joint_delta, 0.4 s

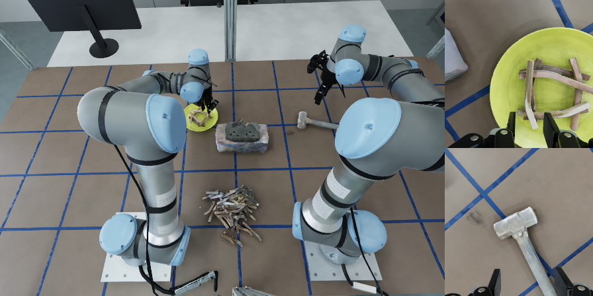R joints 76 -81 102 -113 -90 -65, 555 -367 187, -1 -2 -100, 78 -63 1, 57. L joints -100 -116 -97 -55 89 -158, 584 135 90, 0 0 -100, 55 84 0, 31. Camera -130 40 975, 49 2 -87, -1 -100 -3

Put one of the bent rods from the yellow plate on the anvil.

R500500500500500500501 L503482467551500507499
